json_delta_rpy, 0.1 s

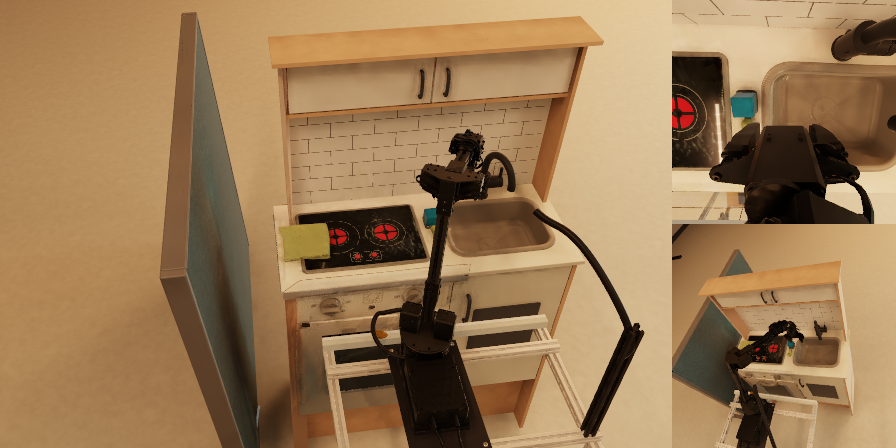R 347 -148 160, 14 -1 -99, 6 -100 2, 55. Camera -755 241 1094, 74 -7 -67, -10 -99 0

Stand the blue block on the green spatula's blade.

{"done": true}
